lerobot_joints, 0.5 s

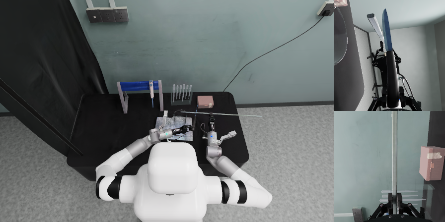R joints 2 46 -34 -109 135 -42 12, 515 -258 173, 100 -4 1, 1 1 -100, 8. L joints -31 24 56 -87 -115 26 -10, 412 -132 183, 28 -96 1, -11 -2 99, 23. Camera -136 5 1222, 54 2 -84, 3 -100 0
{"right_j1.pos": 1.5, "right_j2.pos": 45.7, "right_j3.pos": -34.0, "right_j4.pos": -109.3, "right_j5.pos": 134.7, "right_j6.pos": -41.8, "right_j7.pos": 12.2, "right_grip.pos": 12, "left_j1.pos": -30.7, "left_j2.pos": 24.0, "left_j3.pos": 56.3, "left_j4.pos": -87.0, "left_j5.pos": -114.5, "left_j6.pos": 26.1, "left_j7.pos": -9.5, "left_grip.pos": 33}

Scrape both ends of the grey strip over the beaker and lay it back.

{"right_j1.pos": 1.5, "right_j2.pos": 45.7, "right_j3.pos": -34.0, "right_j4.pos": -109.3, "right_j5.pos": 134.7, "right_j6.pos": -41.8, "right_j7.pos": 12.1, "right_grip.pos": 3, "left_j1.pos": -29.9, "left_j2.pos": 27.8, "left_j3.pos": 55.4, "left_j4.pos": -88.0, "left_j5.pos": -115.1, "left_j6.pos": 27.9, "left_j7.pos": -11.6, "left_grip.pos": 18}
